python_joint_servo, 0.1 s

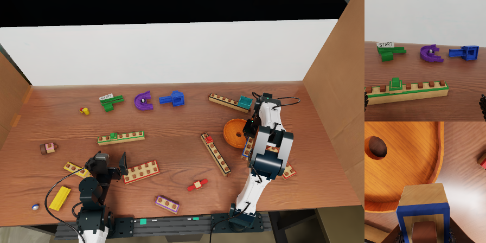R joints -18 109 84 -66 -1 12, 332 -363 95, -2 0 -100, -47 -88 1, 31. L joints 0 0 1 -6 8 -5, 240 231 171, 99 -13 -9, -12 -99 8, 103. Camera -150 -30 964, 56 -2 -83, -4 -100 0
right.servo_j([-0.315, 1.898, 1.469, -1.159, -0.017, 0.202])
right.gripper.move(0.031)
left.servo_j([-0.005, 0.008, 0.014, -0.097, 0.148, -0.091])
left.gripper.move(0.103)

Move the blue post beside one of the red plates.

right.servo_j([-0.416, 1.904, 1.473, -1.154, -0.027, 0.254])
right.gripper.move(0.000)
